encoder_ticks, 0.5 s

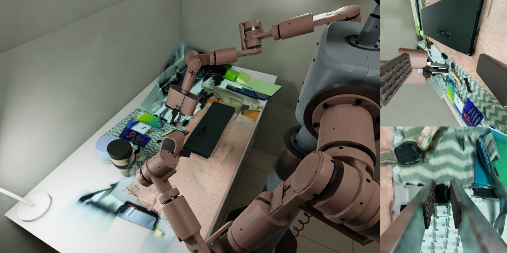R joints -25 95 28 -33 58 66 -59, 593 -73 14, 21 25 -94, 98 -2 21, 18. L joints -106 -79 115 -103 -66 73 146, 447 111 117, 10 -87 -47, 3 48 -88, 82. Camera 137 677 822, 32 -65 -69, -90 -44 0
1764,3123,2368,1674,2709,2794,1378,18,838,1151,3358,871,1295,2878,3706,82

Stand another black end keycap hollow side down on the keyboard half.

1764,3123,2369,1674,2709,2794,1378,6,838,1151,3358,871,1295,2878,3706,82
